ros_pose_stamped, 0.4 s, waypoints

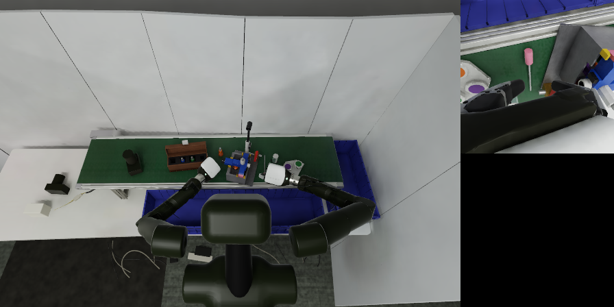R 383 -158 120, 49 17 -85, 8 97 24, 34, tips -6 120 172, -8 173 177, -15 118 112, -34 121 109, -54 124 107. L 434 148 43, 29 24 -93, 67 -74 2, 11, tips 5 136 164, 7 167 168, 20 125 109, 38 127 108, 58 129 106. Camera -161 9 1270, 51 2 -86, -1 -100 -2
right_pose: {position: {x: 0.3828, y: -0.1582, z: 0.1197}, orientation: {x: 0.070, y: 0.960, z: 0.106, w: 0.249}}
right_gripper: {position: 0.0343}
right_thumb: {thumb_x: -0.0058, thumb_y: 0.1203, thumb_z: 0.1722}
right_index: {index_x: -0.0078, index_y: 0.1735, index_z: 0.1775}
right_middle: {middle_x: -0.0149, middle_y: 0.1184, middle_z: 0.1115}
right_ring: {ring_x: -0.0342, ring_y: 0.1208, ring_z: 0.1091}
right_little: {little_x: -0.0540, little_y: 0.1237, little_z: 0.1074}
left_pose: {position: {x: 0.4338, y: 0.1477, z: 0.0434}, orientation: {x: -0.916, y: -0.352, z: -0.182, w: 0.060}}
left_gripper: {position: 0.0106}
left_thumb: {thumb_x: 0.0049, thumb_y: 0.1357, thumb_z: 0.1637}
left_index: {index_x: 0.0071, index_y: 0.1675, index_z: 0.1680}
left_middle: {middle_x: 0.0195, middle_y: 0.1249, middle_z: 0.1086}
left_ring: {ring_x: 0.0382, ring_y: 0.1266, ring_z: 0.1084}
left_little: {little_x: 0.0577, little_y: 0.1291, little_z: 0.1057}

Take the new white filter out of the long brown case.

right_pose: {position: {x: 0.3828, y: -0.1582, z: 0.1195}, orientation: {x: 0.070, y: 0.960, z: 0.106, w: 0.249}}
right_gripper: {position: 0.0396}
right_thumb: {thumb_x: -0.0057, thumb_y: 0.1212, thumb_z: 0.1719}
right_index: {index_x: -0.0078, index_y: 0.1734, index_z: 0.1775}
right_little: {little_x: -0.0539, little_y: 0.1237, little_z: 0.1073}
left_pose: {position: {x: 0.4324, y: 0.1486, z: 0.0417}, orientation: {x: -0.916, y: -0.352, z: -0.182, w: 0.062}}
left_gripper: {position: 0.0253}
left_thumb: {thumb_x: 0.0051, thumb_y: 0.1336, thumb_z: 0.1648}
left_index: {index_x: 0.0074, index_y: 0.1707, index_z: 0.1692}
